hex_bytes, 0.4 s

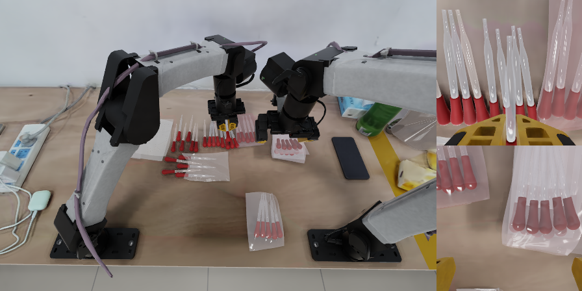R 165 466 329, 2 99 13, 100 -2 -1, 93. L 19 513 409, 5 99 -10, 100 -4 8, 5. Camera 562, -1 83 55, 100 2 0

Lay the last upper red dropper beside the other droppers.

A586B68E38237A37D20008B55F17FF8468B0883FC0
